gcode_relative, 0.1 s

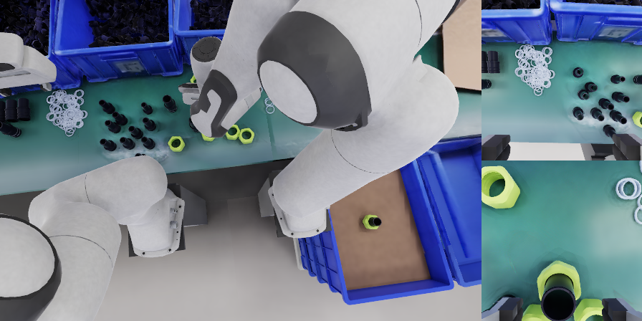R 282 -11 86, -1 -1 -100, -17 -99 1, 62. L 279 424 303, 0 0 -100, 2 -100 0, 78. Camera -81 -36 865, 22 -3 -97, -12 -99 0

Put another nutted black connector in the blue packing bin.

T1 G91 G1 X-0.1 Y0.1 Z-1.5 A0.0 B0.0 C0.0 S61.4
T2 G91 G1 X0.0 Y0.0 Z0.0 A0.0 B0.0 C0.0 S78.0
